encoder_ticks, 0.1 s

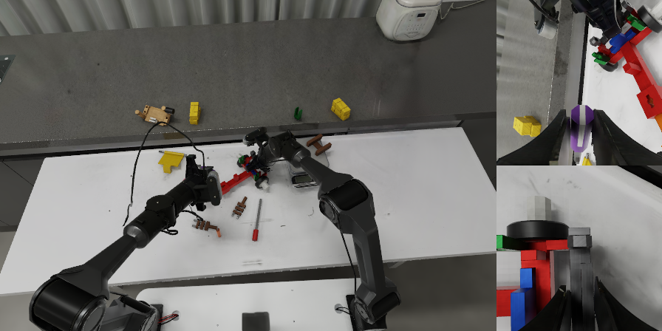R joints 26 126 -101 6 44 -9, 467 -44 45, 30 23 -92, 56 -83 -3, 17. L joints -25 77 -42 79 -3 -9, 353 114 187, 76 -41 -50, -58 -7 -81, 16. Camera -98 10 933, 53 -1 -85, -5 -100 -2
2346,3485,904,2115,2554,1947,17,1764,2925,1568,2950,2012,1943,16

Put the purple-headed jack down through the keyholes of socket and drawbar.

2341,3487,901,2111,2559,1948,0,1801,2960,1523,3043,1893,1725,0
